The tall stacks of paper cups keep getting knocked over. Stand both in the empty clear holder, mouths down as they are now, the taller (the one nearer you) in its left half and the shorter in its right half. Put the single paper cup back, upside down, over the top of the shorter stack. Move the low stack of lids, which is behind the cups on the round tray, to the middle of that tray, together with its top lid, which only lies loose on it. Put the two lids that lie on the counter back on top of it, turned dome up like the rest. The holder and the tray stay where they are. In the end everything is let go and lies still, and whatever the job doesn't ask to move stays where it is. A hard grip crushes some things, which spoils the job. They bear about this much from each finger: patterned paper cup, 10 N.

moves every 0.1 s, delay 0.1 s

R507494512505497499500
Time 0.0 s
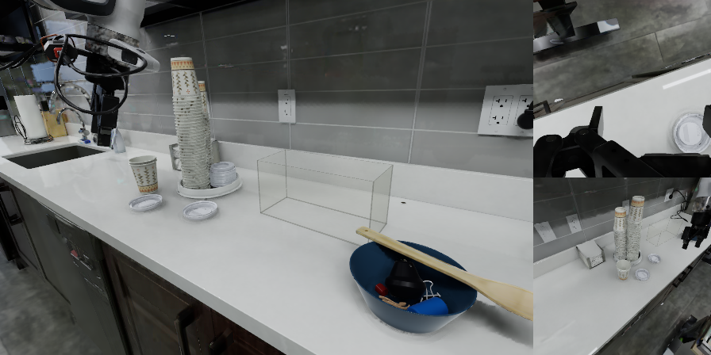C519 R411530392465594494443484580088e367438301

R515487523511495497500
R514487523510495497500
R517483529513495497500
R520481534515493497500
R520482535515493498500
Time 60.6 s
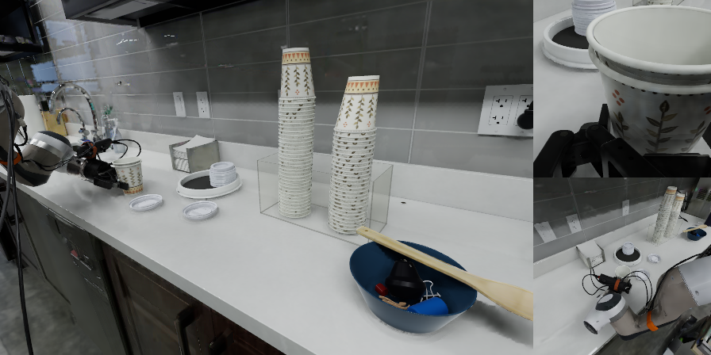C519 R387579472595529486485502401076e346499381

R499432494519507499500
R500457492539514496500
R501482489556519493500
R500498489564522491500
R499504491568523491500
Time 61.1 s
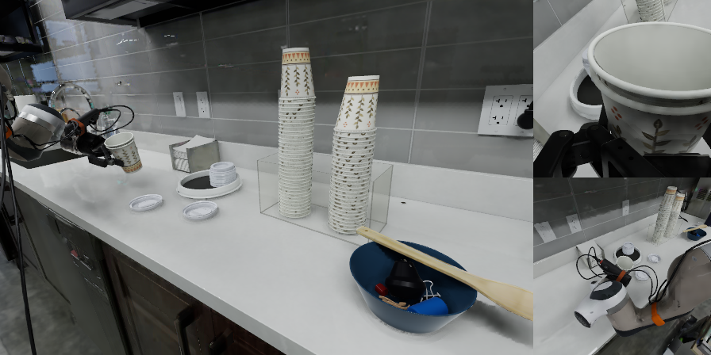C519 R387558473595529486474541412076e346488378

R498504494570523492500
R498502496571523492500
R498502497572523492500
R498502498572523492500
R498503498572523492500
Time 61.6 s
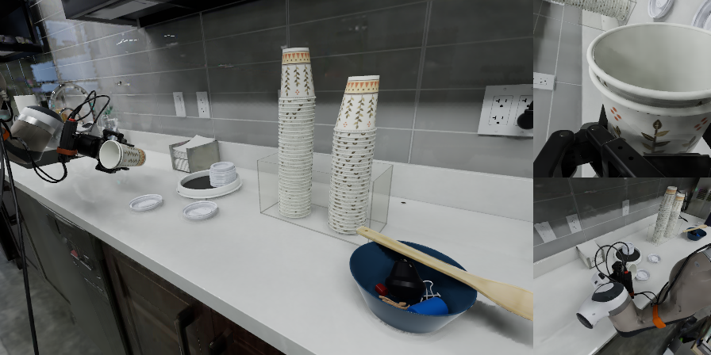C519 R387559472595528485470595487076e343488377

R498503498572523492500
R498504498572523492500
R497505499571522492500
R497505499571522492500
R497505499571522492500
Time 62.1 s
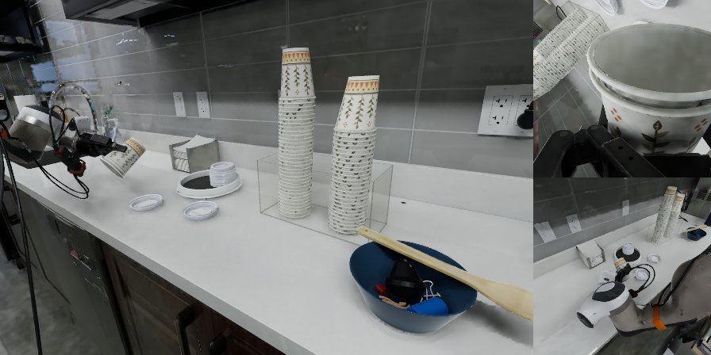C519 R388558471595528485493566575076e340488375

R497506499571522492500
R497506500550516495500
R497506500529509499500
R497506500512504501500
R497506500505502502500
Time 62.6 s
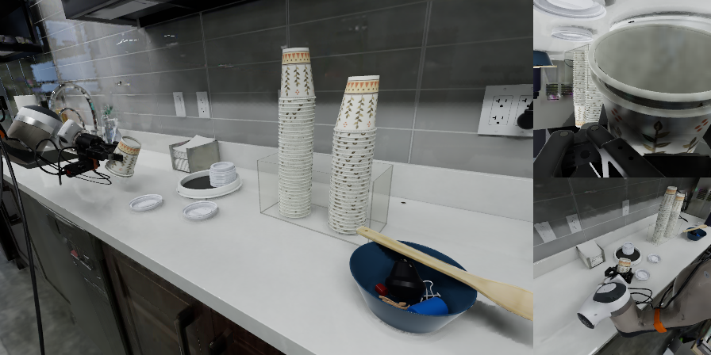C519 R388558471595528485515503599076e338488374

R497506500502501503500
R497506500501500503500
R497505501
R498503500
R499502500
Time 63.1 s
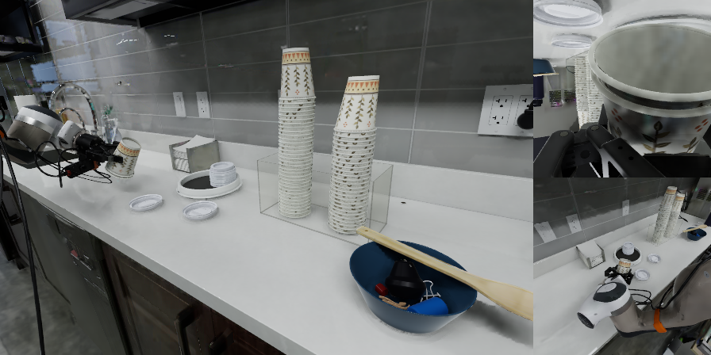C519 R387559471594530485516499599076e337488374

hold
hold
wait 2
R514488495498499507500
R528477489496497513500
R544463482494495521500
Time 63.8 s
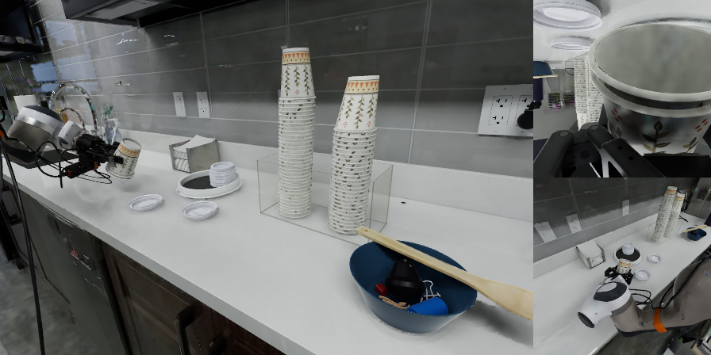C519 R388559472594532486515500599076e339485373

R554452474493494527500
R558447468493493531500
R556446463493492532500
R553448461494490532500
R550451462494489531500
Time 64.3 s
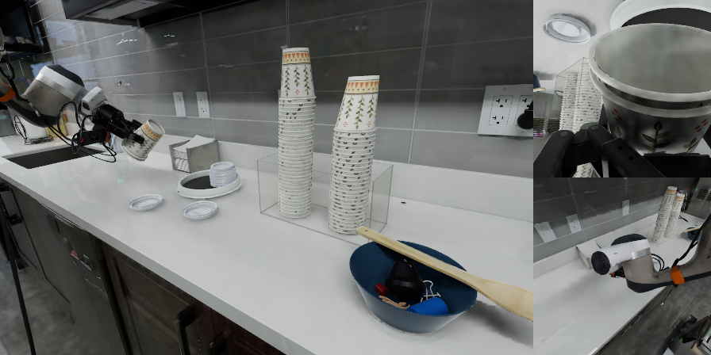C519 R410543467582556488508510599076e354464363

R549452464495488529500
R549452466496487527500
R550452468499485526500
R551451470501483525500
R552451470503482523500
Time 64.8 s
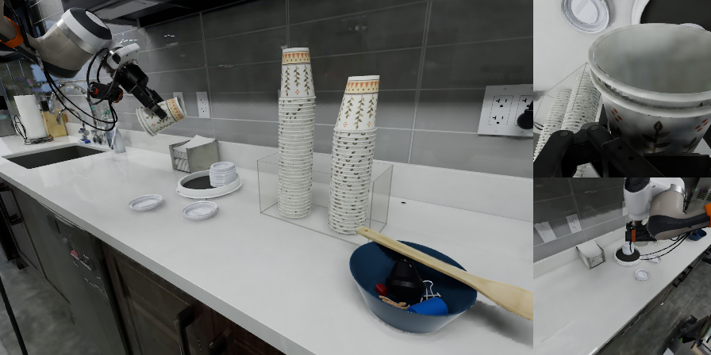C519 R432526456558581494491514599076e370448345

R552450470505481521500
R551450471507479519500
R549451473509478518500
R549452474512478516500
R549452475514478514500
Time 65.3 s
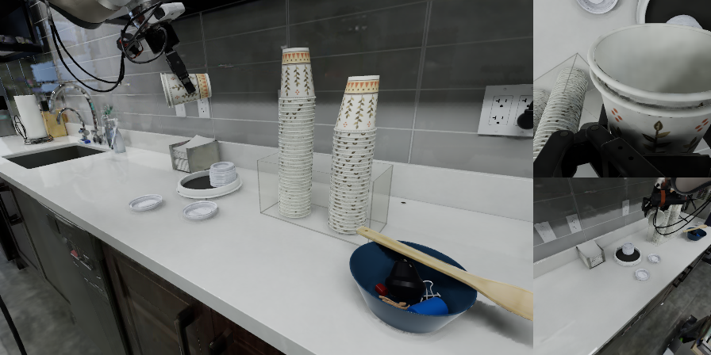C519 R453508446533594511468500595076e380442330

R552451474515478511500
R554450474516477508500
R549455478515480504500
R542461481514483501500
R535467484512485500500
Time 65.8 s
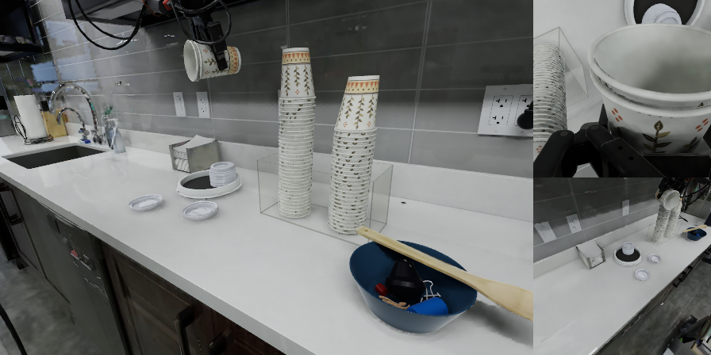C519 R474493434513592537449474582076e384441321

R523474491508487499500
R524475489508488498500
R526475487508488497500
R531474484510488497500
R526478486507490497500
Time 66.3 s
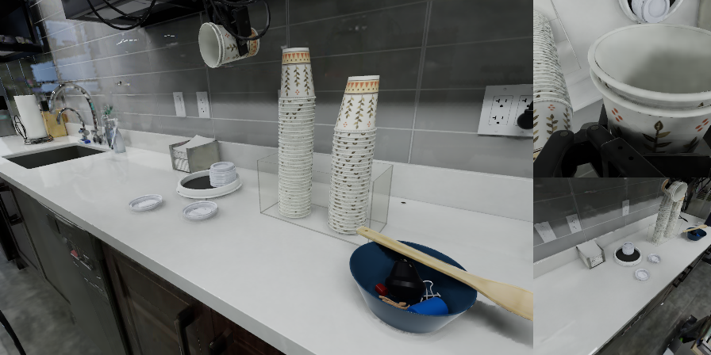C519 R486485428508584553439462570076e387441319

R528479486508490496500
R529479487509490494500
R533478485510489493500
R526482489507491494500
R528482488508491492500
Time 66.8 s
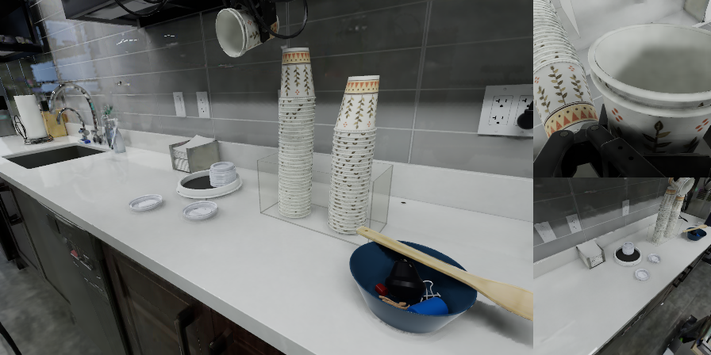C519 R498478420507575566432455558076e389441318

R530482489510491491500
R532482489511491490500
R537484486512492488500
R539485486514493486500
R533488491511494487500
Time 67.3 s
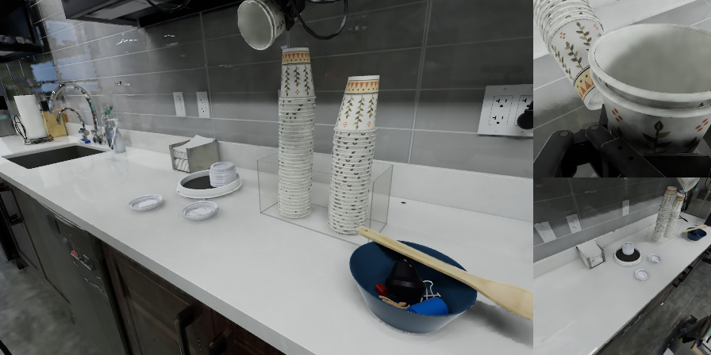C519 R511473412511561578425453547076e392442319

R534491492512495485500
R536492494514496484500
R528494498511496486500
R530499497511498485500
R531500498513499483500
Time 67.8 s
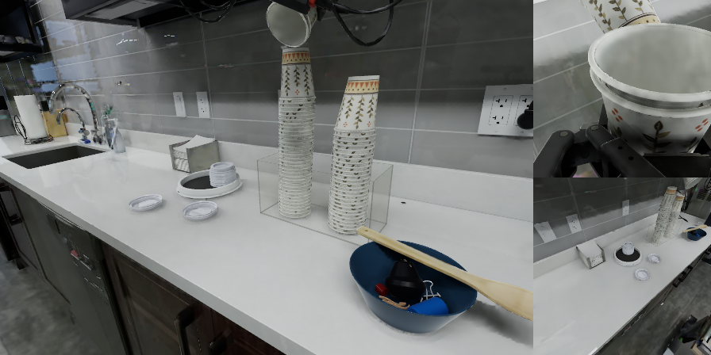C519 R525471406519543588418458538076e396444322

R534502499516502480500
R537506499517504478500
R537509501516506478500
R535510504516507478500
R535510505515507478500e522514512
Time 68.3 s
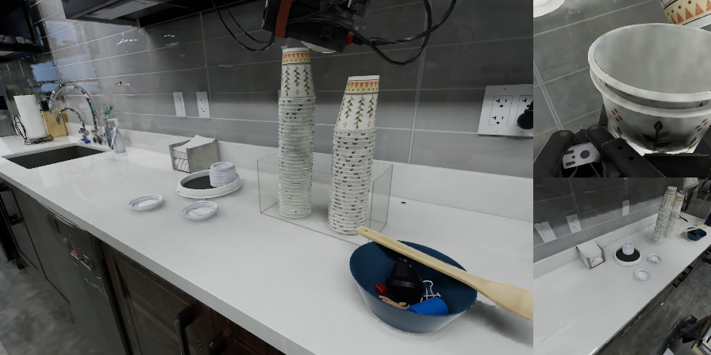C519 R538473402533516593412468536076e400447326

R533509506515507478500e525516512
R523505507510505483500
R520502507510503484500
R516498508510502485500
R515496508510501485500
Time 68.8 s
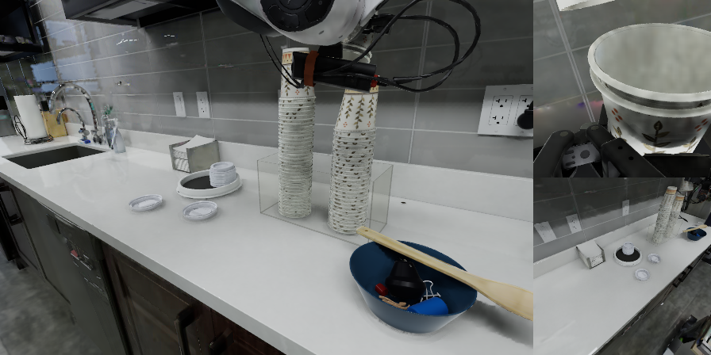C519 R550479401545494589412478543076e407451330

R512497508508500487500
R510497509506500488500
R509495510505499489500
R508493510505499489500
R508493511505499489500
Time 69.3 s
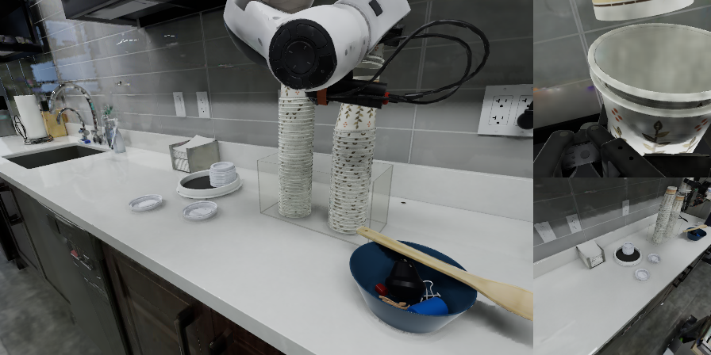C519 R555481400549481585413483546076e411455332

R509493511505499489500
R509494511505499490500
R507493511504498491500
R504493512502497493500
R502491512501496494500
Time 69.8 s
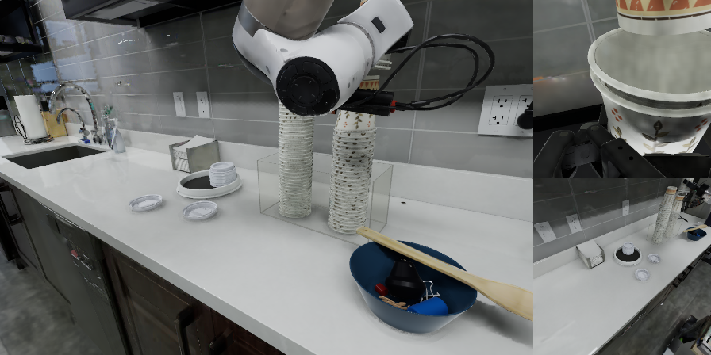C519 R558482399550474582414486548076e414457334

R501490512501496494500
R500489512501496494500
R499490512501496495500
R500493510501497496500
R501497507500498497500
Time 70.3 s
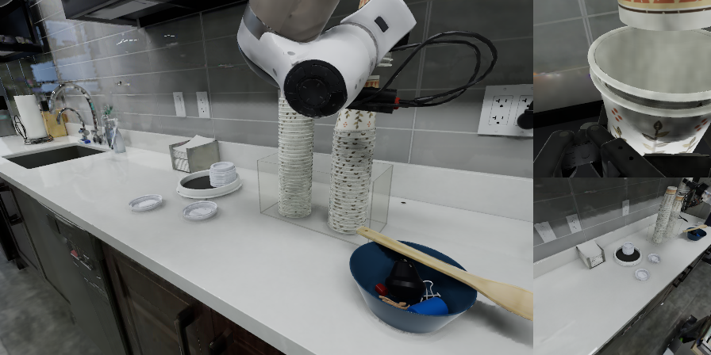C519 R558480401548471583412488547076e415458334

R501499504
hold
hold
hold
R498500499
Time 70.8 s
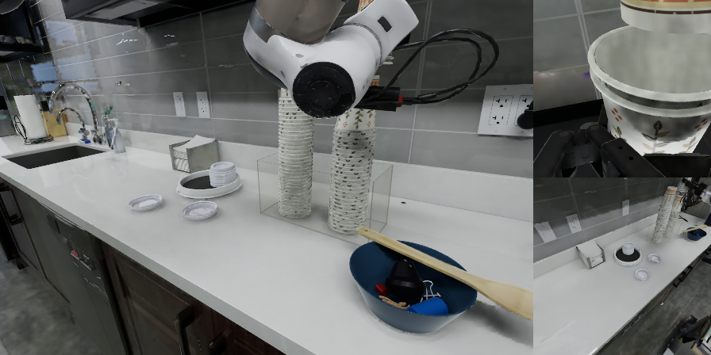C519 R559479402546470584411491545076e417460335

R498500499
R498500499
R498500499
R498500499
R498500499
R498500499
R497510500
R496521501
R495531502499500501500
R495538503
R495541503
R496542502
R498530500
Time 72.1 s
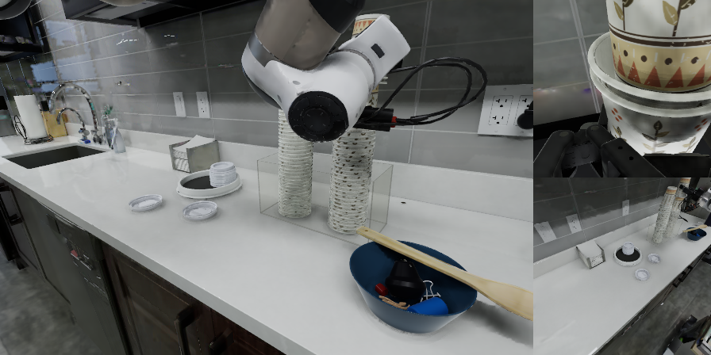C519 R557490403546473585411491545076e417461336

R499527499
R499523498
R499521498
R499517498
R500516498
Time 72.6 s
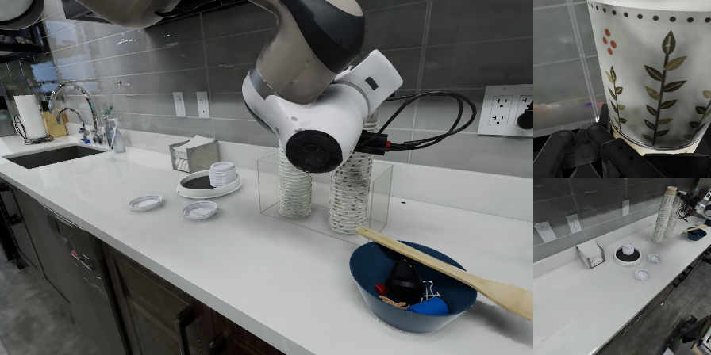C519 R556500404545473585411491545076e419464337

R500514498
R500513498
R500513498
R500512499
R500512499
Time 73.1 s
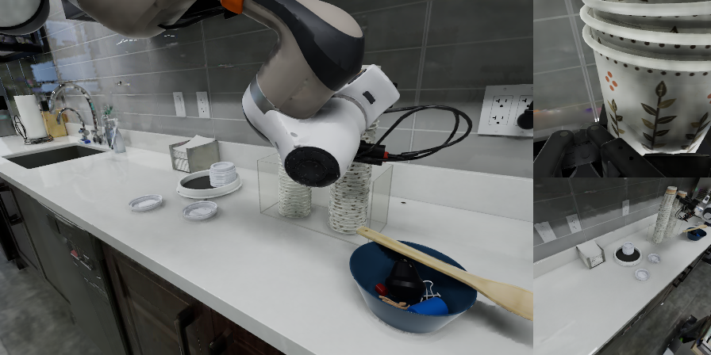C519 R555505404545473585411491545076e421465338

R501512498
R501509498
R501506498
R501504498
R501502498
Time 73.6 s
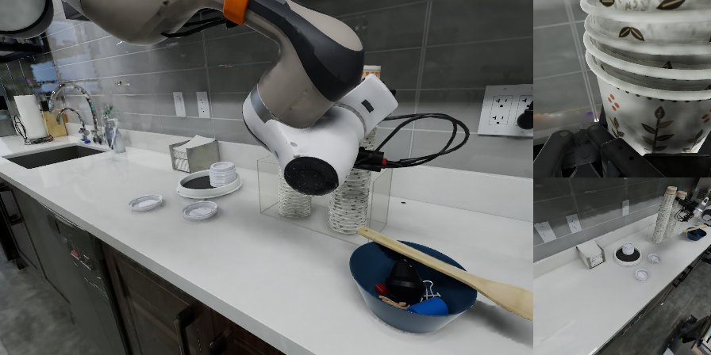C519 R555507404545473585411491545076e421466339

R501502498
R501503498
R501502499
R500502499
hold
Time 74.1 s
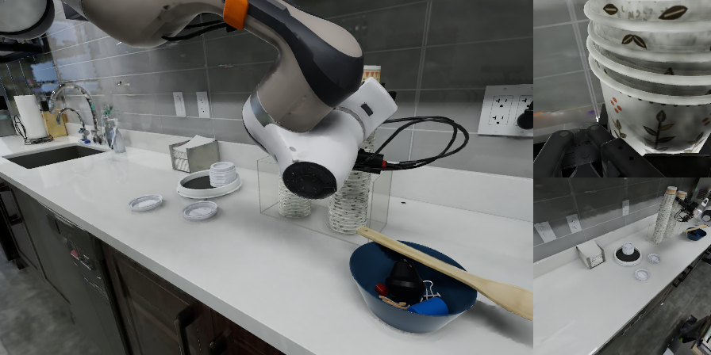C519 R555508404546471584411490545076e422466339

hold
hold
hold
R500499500500500500512
R500499500500500500512
R500499500500500500509
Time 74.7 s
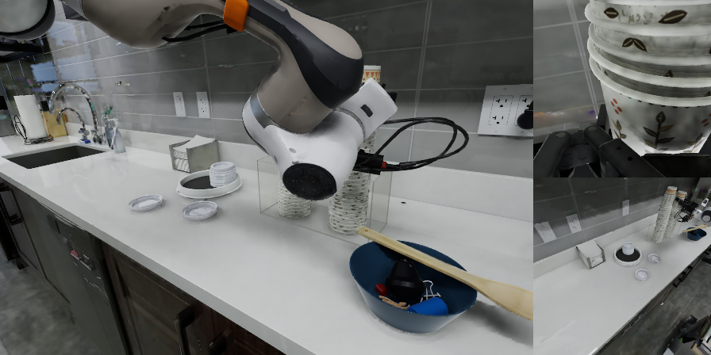C519 R555508404546471584411490545083e422466339

hold
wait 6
R493499487
R486499474
R482500467
R476500460499500505500
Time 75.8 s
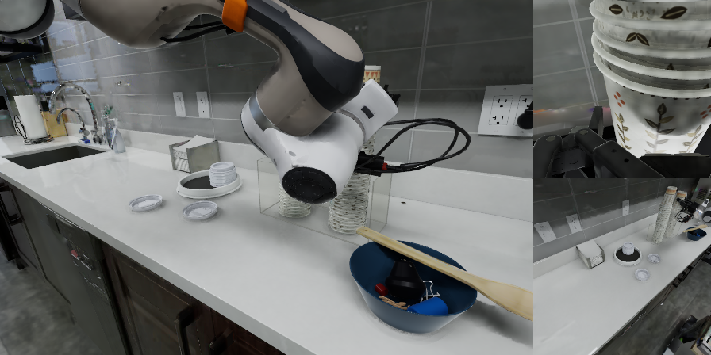C519 R555508401546470584411490545088e421466338

R471499457499500509500
R471498463500500510500
R476496474502500517500
R482497486503501523500
R488499494502501528500
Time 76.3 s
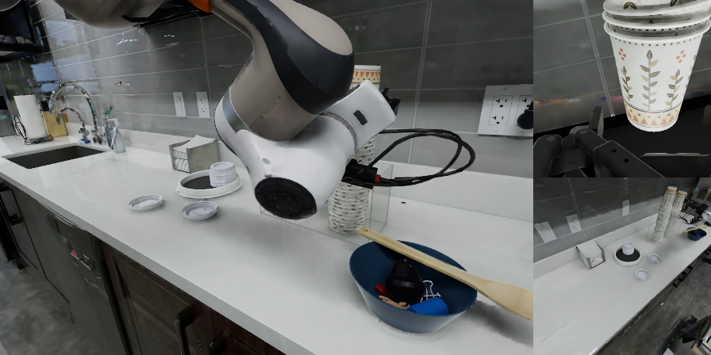C519 R549508388550473582414482547088e417459332

R491500499502502531500
R492500500502502532500
R492500499503503532500
R492501498503503532500
R492502497503503532500
